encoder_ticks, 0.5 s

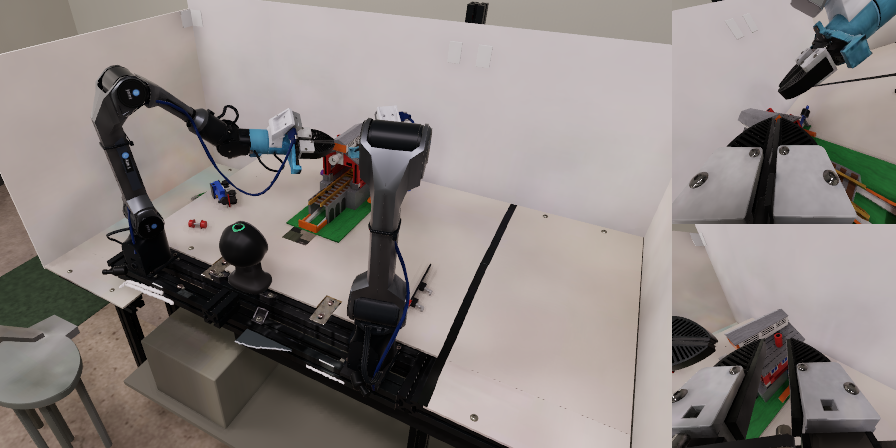R joints 13 93 -51 -55 -34 43, 433 -62 341, 71 66 -25, 68 -73 -1, 26. L joints -25 89 -39 35 -40 6, 376 31 338, 70 -69 -16, -67 -56 -49, 0. Camera -543 -509 840, 71 40 -57, 49 -87 0
2194,3107,1472,1421,1656,2535,26,1766,3056,1609,2442,1595,2112,0

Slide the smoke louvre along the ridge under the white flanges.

2194,3107,1472,1421,1656,2535,26,1756,3078,1595,2428,1592,2134,0
